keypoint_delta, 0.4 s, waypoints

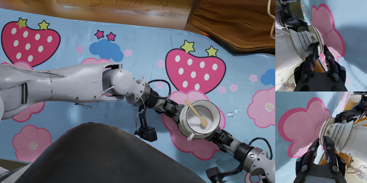R 225 1017 61, -68 51 53, -41 -86 31, 12. L 135 1017 114, 79 51 -34, -46 86 20, 12. Camera 1053, 0 98 18, 100 0 0

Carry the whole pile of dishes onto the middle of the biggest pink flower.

R504511499495489502505510495 L504510499506490498495511503
